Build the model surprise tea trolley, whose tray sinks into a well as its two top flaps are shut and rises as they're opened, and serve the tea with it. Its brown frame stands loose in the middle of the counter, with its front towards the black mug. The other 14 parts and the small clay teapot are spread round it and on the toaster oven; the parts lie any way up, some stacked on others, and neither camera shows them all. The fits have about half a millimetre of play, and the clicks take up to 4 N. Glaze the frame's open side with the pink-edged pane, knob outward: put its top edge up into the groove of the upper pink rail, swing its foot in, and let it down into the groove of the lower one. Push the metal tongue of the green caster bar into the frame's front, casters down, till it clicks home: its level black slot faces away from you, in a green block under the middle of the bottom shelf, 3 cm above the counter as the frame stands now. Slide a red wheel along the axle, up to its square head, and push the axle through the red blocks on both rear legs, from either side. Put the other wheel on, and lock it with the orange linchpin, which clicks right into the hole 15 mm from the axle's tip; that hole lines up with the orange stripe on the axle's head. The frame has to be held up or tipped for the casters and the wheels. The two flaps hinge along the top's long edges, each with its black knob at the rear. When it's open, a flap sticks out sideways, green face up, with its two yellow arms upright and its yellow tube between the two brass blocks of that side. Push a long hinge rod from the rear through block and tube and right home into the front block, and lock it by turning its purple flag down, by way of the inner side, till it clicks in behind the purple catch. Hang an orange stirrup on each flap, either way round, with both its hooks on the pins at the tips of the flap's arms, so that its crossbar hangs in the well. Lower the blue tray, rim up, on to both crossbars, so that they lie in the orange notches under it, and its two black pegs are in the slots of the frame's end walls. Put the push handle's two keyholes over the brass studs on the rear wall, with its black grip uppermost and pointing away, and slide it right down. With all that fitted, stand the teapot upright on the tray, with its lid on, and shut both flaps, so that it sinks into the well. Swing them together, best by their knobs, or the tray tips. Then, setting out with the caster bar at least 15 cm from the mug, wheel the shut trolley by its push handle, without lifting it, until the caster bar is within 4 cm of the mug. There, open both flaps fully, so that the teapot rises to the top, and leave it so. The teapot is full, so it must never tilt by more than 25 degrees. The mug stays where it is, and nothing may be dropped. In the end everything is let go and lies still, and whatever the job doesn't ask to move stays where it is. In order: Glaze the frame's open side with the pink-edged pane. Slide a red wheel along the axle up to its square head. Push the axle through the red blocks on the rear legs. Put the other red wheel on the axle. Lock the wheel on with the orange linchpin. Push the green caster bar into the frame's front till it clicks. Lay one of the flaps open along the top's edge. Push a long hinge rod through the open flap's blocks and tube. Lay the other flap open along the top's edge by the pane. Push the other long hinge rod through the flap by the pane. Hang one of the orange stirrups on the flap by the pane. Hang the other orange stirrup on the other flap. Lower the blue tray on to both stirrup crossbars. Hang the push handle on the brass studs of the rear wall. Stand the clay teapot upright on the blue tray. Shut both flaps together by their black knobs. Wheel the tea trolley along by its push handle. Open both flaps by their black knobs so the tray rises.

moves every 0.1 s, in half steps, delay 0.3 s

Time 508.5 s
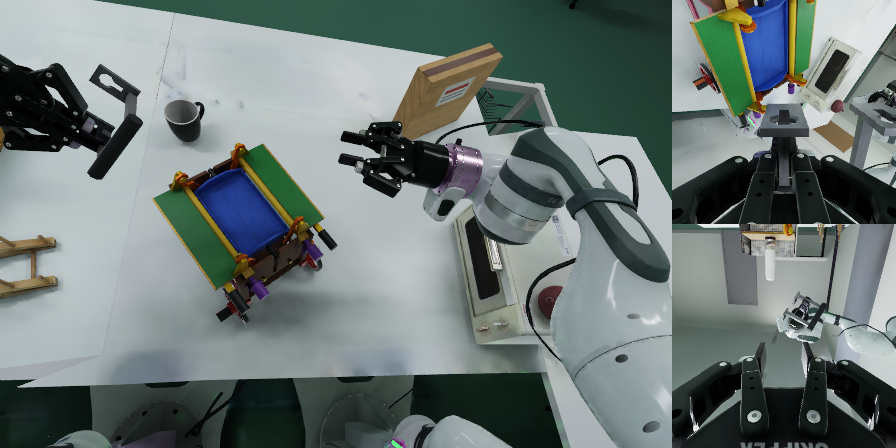C563 R523610332400496509491503400041e589581210 L441611321580559486558432544010e403579213

L588488564521506470490
L570492554518504476490
L571496554518504476490
L575498555521504474490
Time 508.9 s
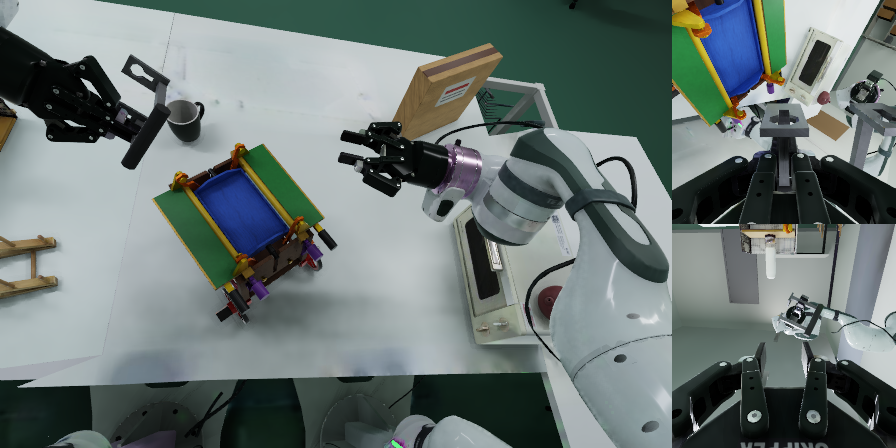C563 R523610332401495509491501400041e589581210 L451610326584552486553424538010e404580217

L589498558523504471490
L568500549518502477490
L573504548518502477490
L577504549521500474490
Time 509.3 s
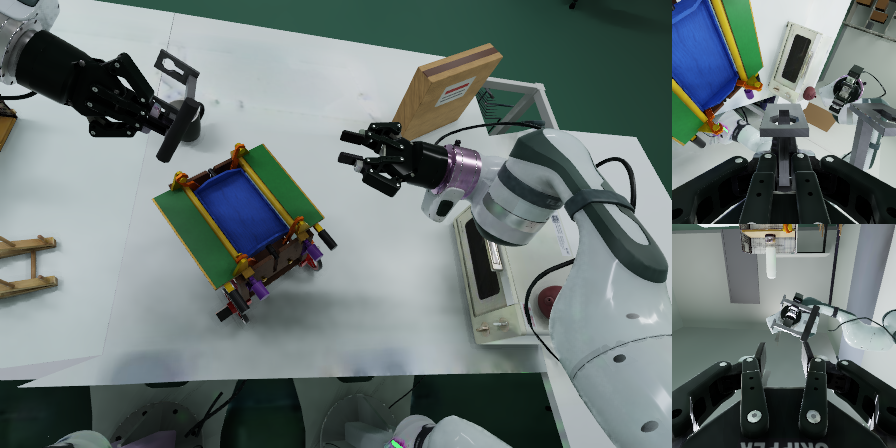C563 R523610332401494510490500400041e589581210 L463610331589543486545416530010e405580222

L588504554523500471490
L570504543518500477490
L572510542518500477490
L576510543519498474490
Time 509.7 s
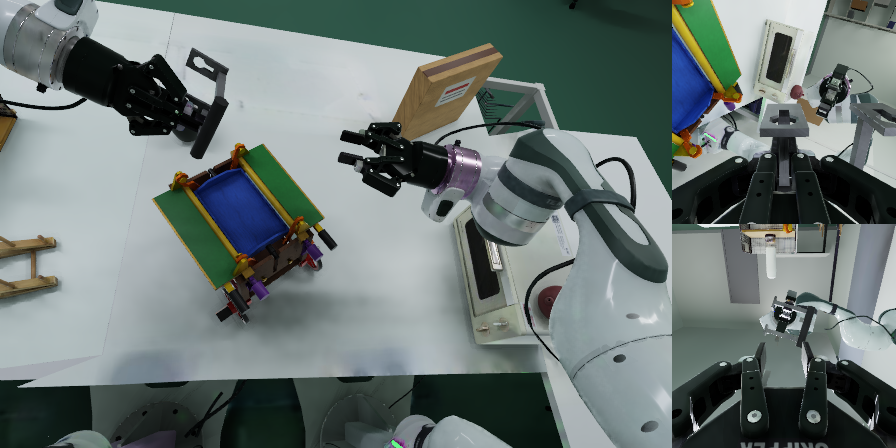C563 R523610332401494510490500400041e589581210 L474611335592536486538411524010e407581225

L587510547521498470490
L568510541518496477490
L571514539518496477490
L575512540518496476490
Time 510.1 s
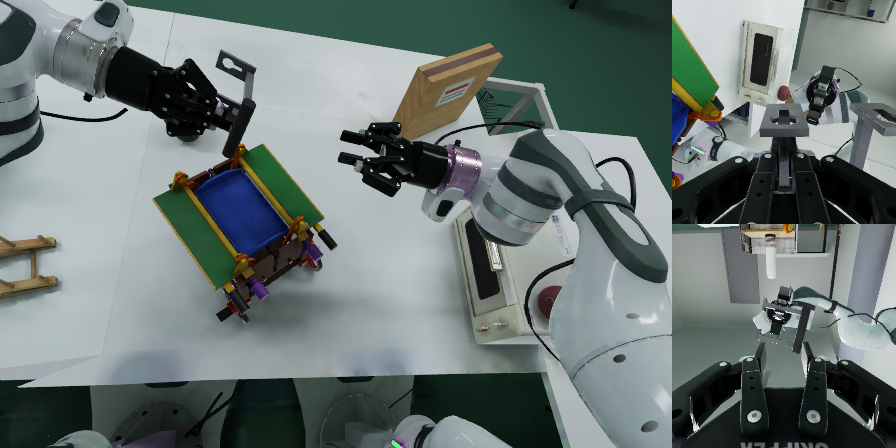C563 R523610332401494510490500400041e589581210 L483612338595529485531407518010e409582229

L581512540521496474490
L569512537517494479490
L562512535515494481490
L552508533514494483490
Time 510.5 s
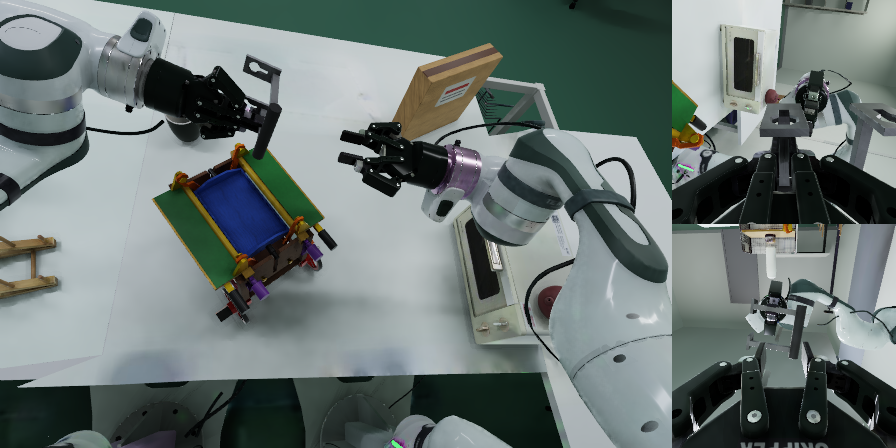C563 R523610332401494510490500400041e589581210 L496614341597519485521403510010e412584233

L548506532514494483490
L544506531512492484490
L538504532511492486490
L534504531511492488490
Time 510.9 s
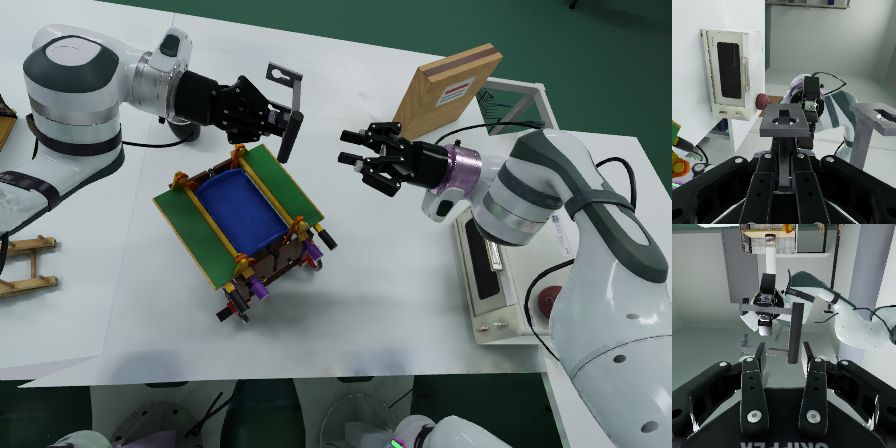C563 R523610332401494510490500400041e589581210 L504616342598513485514401505010e414585236

L528504529509492490490
L528502531509492490490
L526502531509492490490
L528502531509492490490
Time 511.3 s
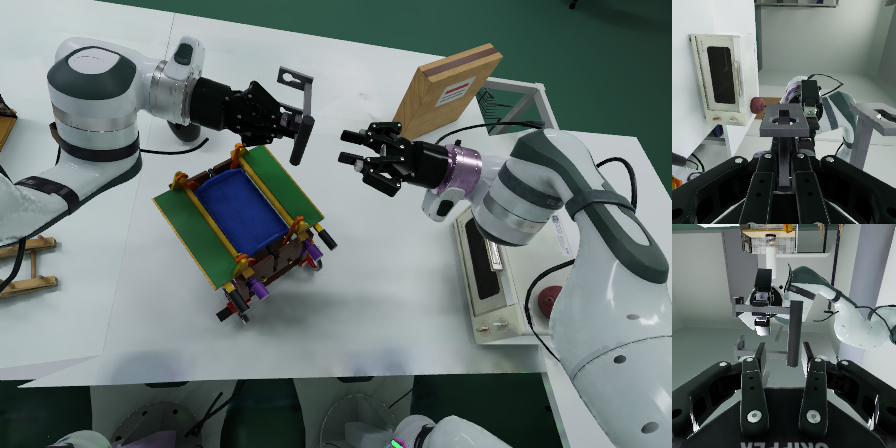C563 R523610332401494510490501400041e589581210 L508617342598510486511401503010e415586237

L522502530508492492490
L516502528506492493490
L512500528505492495490
L510500529505492495490
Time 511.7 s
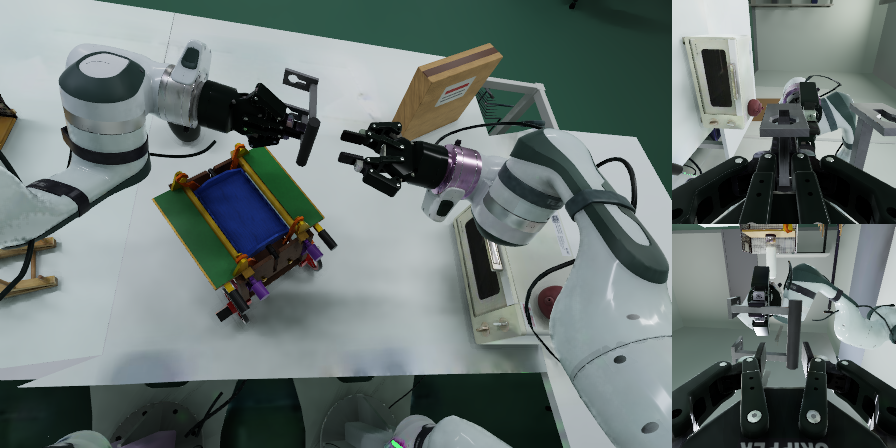C563 R523610332401494510490501400041e589581210 L511618343599508486508400501010e415586238

L510500529505492495490
L510500527505492495490
L507502522503494497490
L505502515
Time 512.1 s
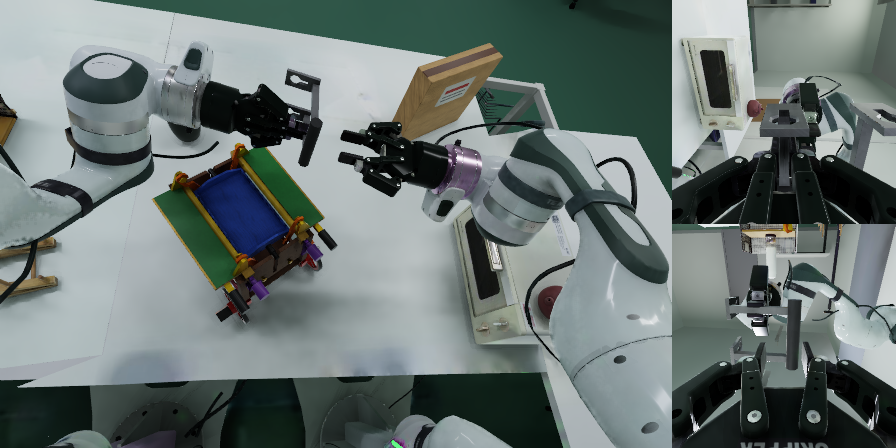C563 R523610332401494510490501400041e589581210 L511617343599507487507400500010e416587239

L502500509
L499500504
hold
hold
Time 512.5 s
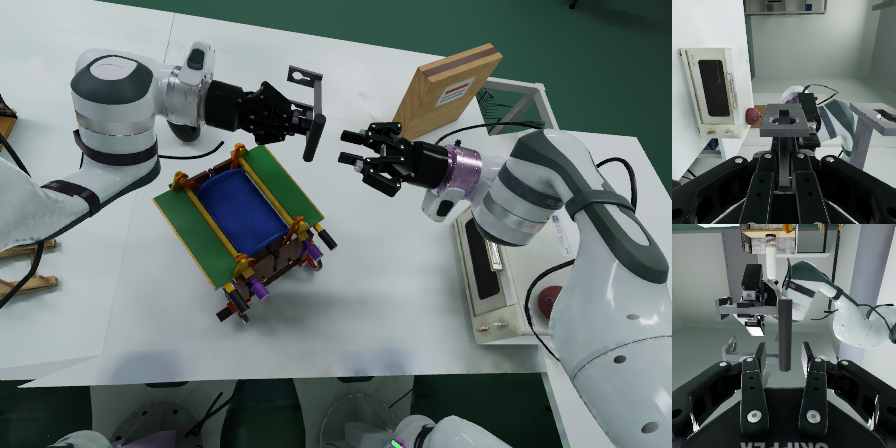C563 R523610332401494510490500400041e589581210 L513618346599506489506400499010e416587240

hold
hold
hold
hold
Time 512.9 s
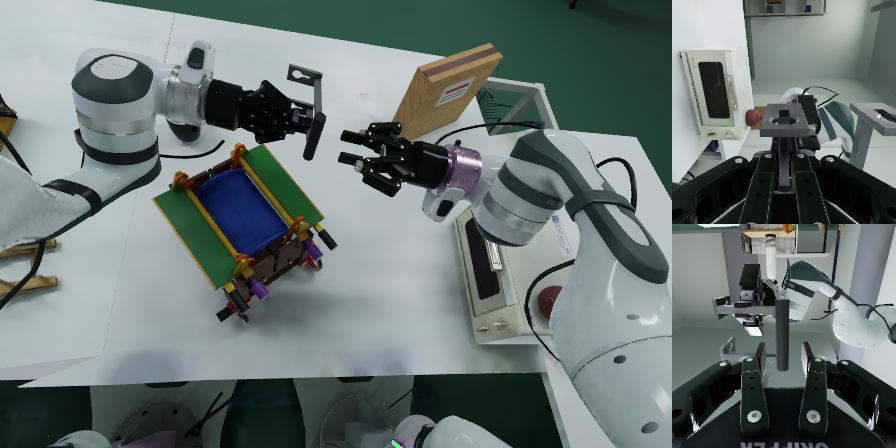C563 R523610332401494510490500400041e589581210 L512618346599506490506400499010e417588240

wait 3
R479498503
R462498505500500502500
R451496509
R450492513501502504500
R462492514
R470490515
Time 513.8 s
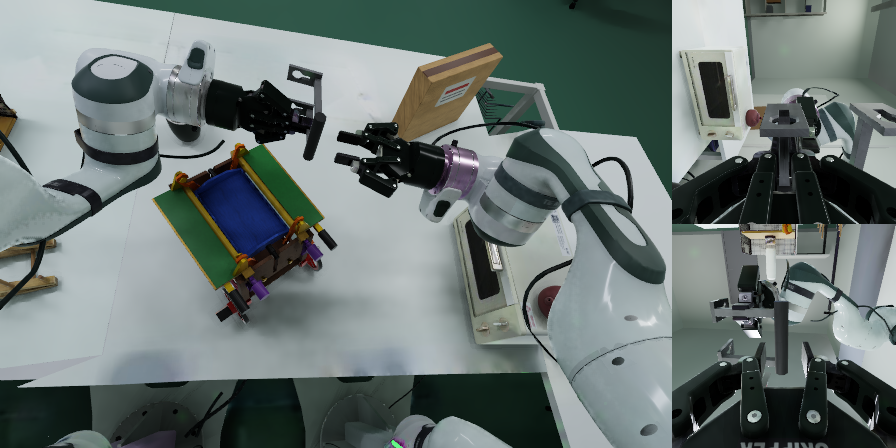C563 R521611332401495510490500400041e589581210 L513618346599506490506400499010e417588240

R474490516
R474488516
R472488516
R472488516
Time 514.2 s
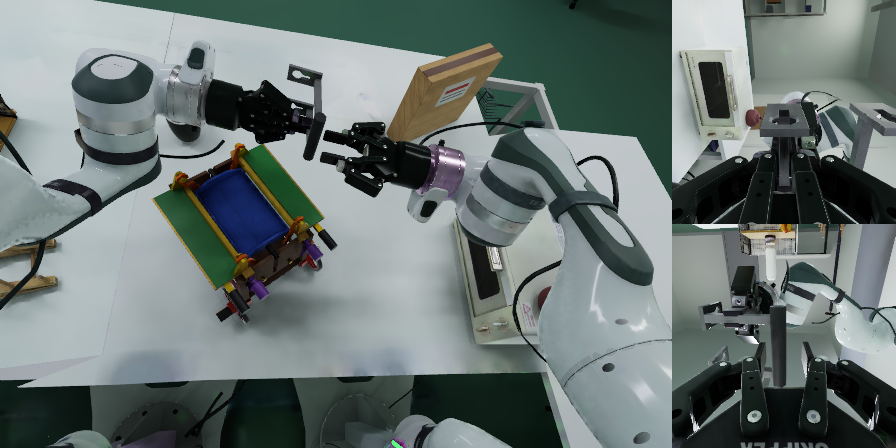C563 R515611332401495510490500401041e589581209 L513618346599506490506400499010e417588240

R472490516
R475490517501498506500
R482490516501498506500
R486490517501500506500
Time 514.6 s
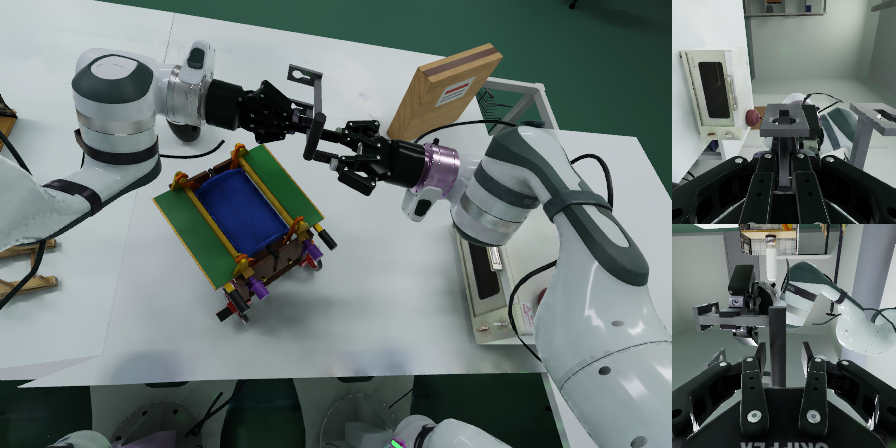C563 R513611332401495511489500401041e588581209 L513618346599506490506400499010e417587240

R490490518
R490490516
R490490514
R490490514
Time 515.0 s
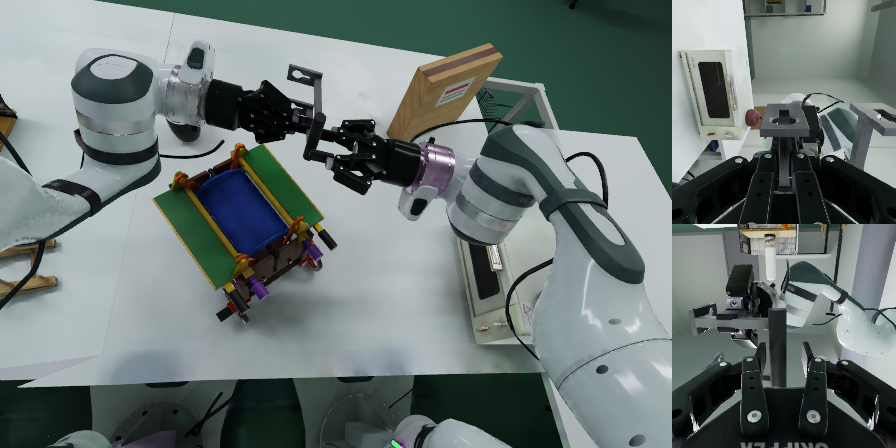C563 R511611332401495511489500401041e588581210 L512618346599506490506400499010e417587240

R493492513
R496496509
R501498506
R503500505
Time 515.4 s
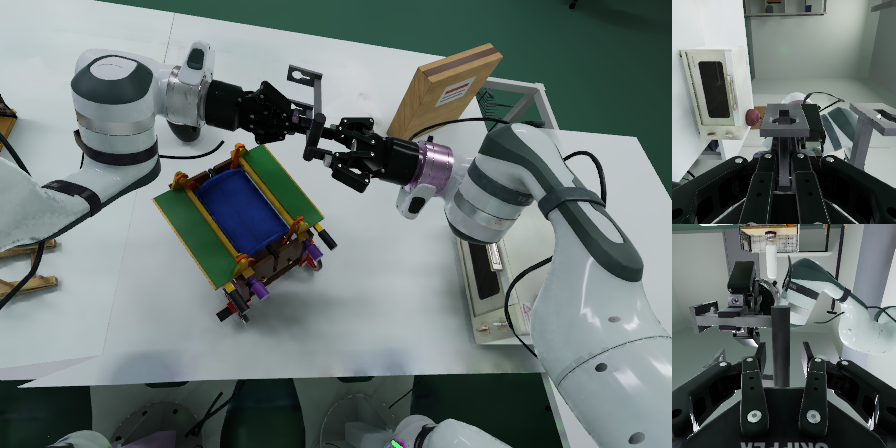C563 R510610333401494511489500401041e589581211 L512618346599506490506400499010e416587240

hold
hold
hold
R499500496
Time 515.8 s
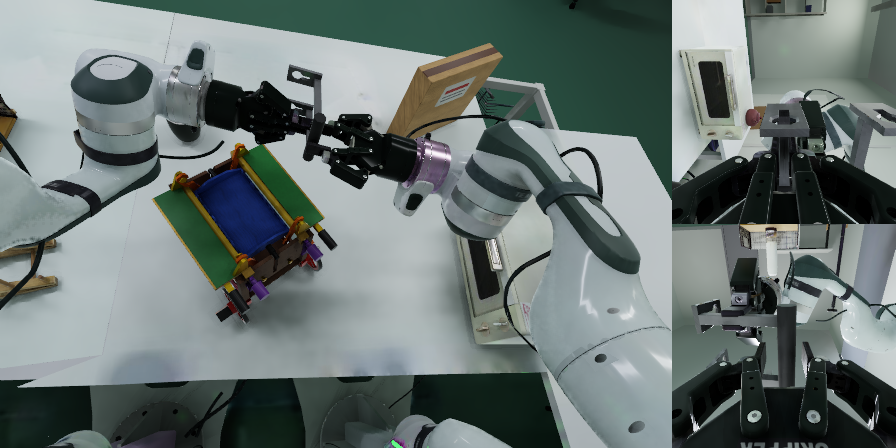C563 R510609334401492511489500401041e589581212 L512618346599506490506400499010e416587240

R499500496
R501500496
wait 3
R501500496500500500460
R501500496500500500460
R501500496500500500460
R502500499500500500475
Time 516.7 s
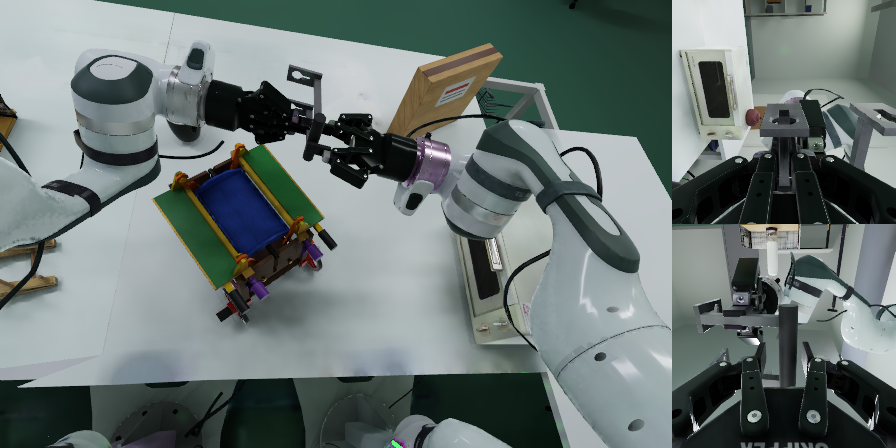C563 R510609334401492511489500401040e589581213 L512618346599506490506400499010e416587240

R504502501500500500481
R504502501500500500481
R504502501500500500481
R504502501
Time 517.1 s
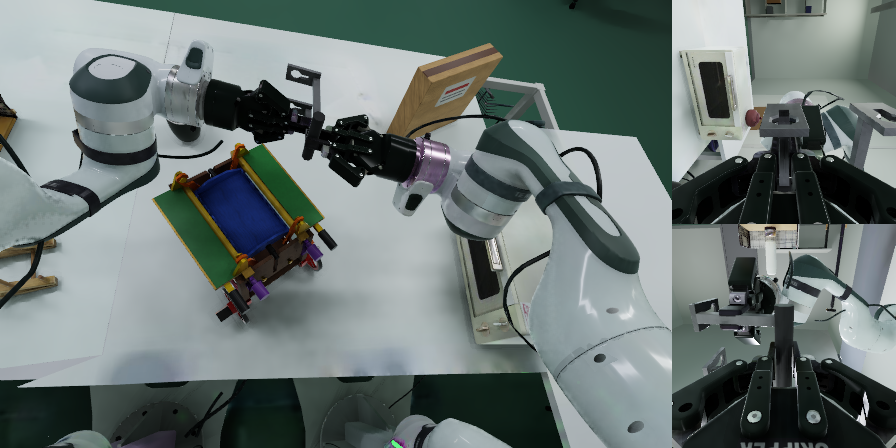C563 R510609334401492510490500400018e589581212 L512618346599506490506400499010e416587240

R504502501
R504502501
R504502501
R504502501
R504502501
R504502501
R503502503
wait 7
L500500500502502500516
L500498500502502500516
L500498500502502500516
R497500497 L497500505502498500506
R486500490 L493502511
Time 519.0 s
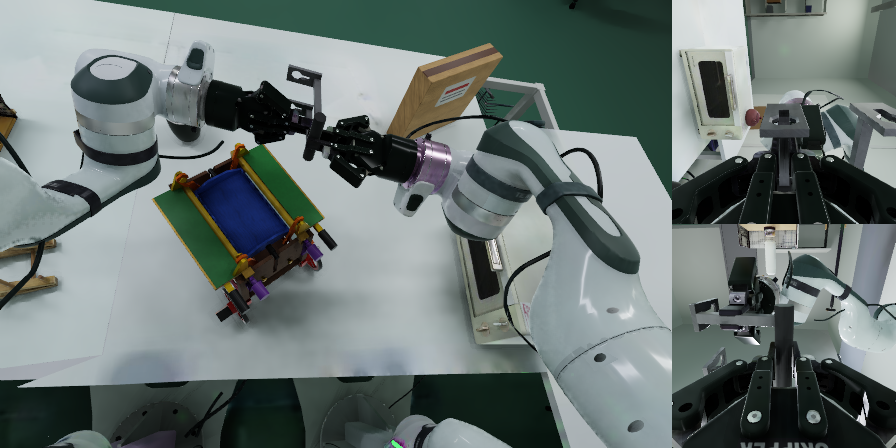C563 R510609334401492510490500401018e589581212 L512618346599506489506400499015e416587240

R482498488 L493502511
R482496488 L493502511
R486496490 L494502509
R491496494 L496502507
